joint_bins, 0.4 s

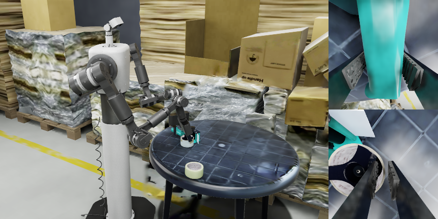R joints -64 93 57 -94 7 99 18, 503 -79 62, 30 10 -95, 30 -95 0, 16. L joints -109 -104 148 -91 -10 112 -8, 424 81 33, -1 -1 -100, -81 -58 1, 49. Camera 520 -1774 877, -10 93 -34, 99 10 0

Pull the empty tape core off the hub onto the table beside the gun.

124 126 127 132 127 117 127 0 128 128 128 128 128 129 126 21
